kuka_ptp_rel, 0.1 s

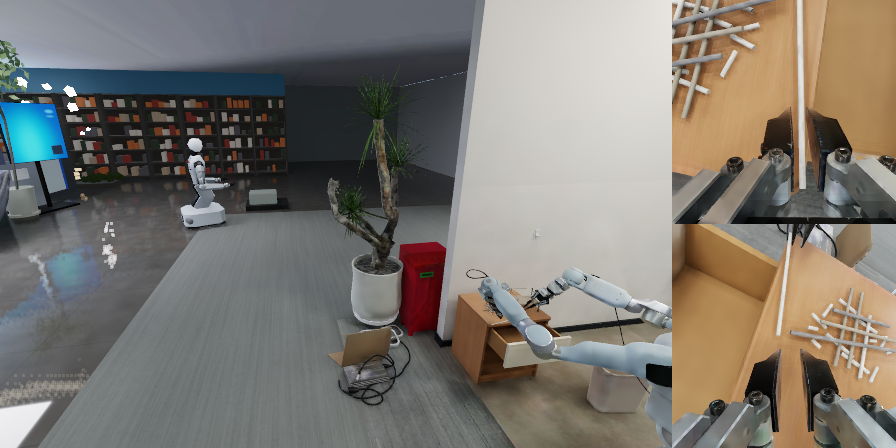R joints 12 77 -26 53 4 -4 -69, 678 107 455, 18 72 -67, 86 21 46, 14. L joints -11 -50 19 -49 1 7 87, 675 269 416, 22 -50 -84, -98 -11 -19, 10. Camera -629 1500 1481, 93 -20 -32, -22 -98 0

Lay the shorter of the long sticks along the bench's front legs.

R: PTP_REL {A1 0.80, A2 -0.30, A3 -1.88, A4 -0.13, A5 2.04, A6 0.43, A7 0.71}
R: GRIP(14.0)
L: PTP_REL {A1 -1.86, A2 -0.26, A3 3.61, A4 2.85, A5 -3.77, A6 -1.51, A7 0.04}
L: GRIP(10.5)
